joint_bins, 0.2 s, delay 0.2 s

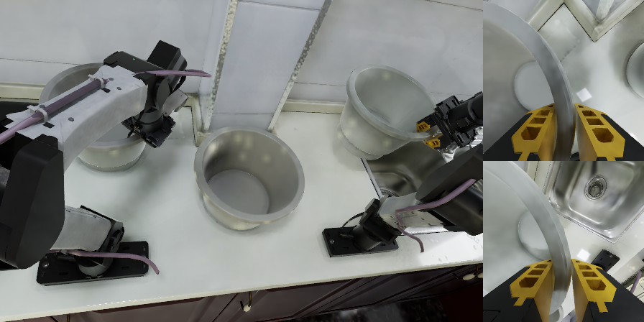R joints -45 62 77 -90 -12 22, 153 -411 257, 33 -2 -94, -85 -43 -29, 20. L joints -30 67 52 -55 -9 10, 233 209 147, 39 -3 -92, -57 -79 -21, 21. Camera -240 217 703, 56 -29 -78, -17 -96 23

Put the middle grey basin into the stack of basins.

149 119 123 128 133 153 0 126 127 143 113 128 128 0
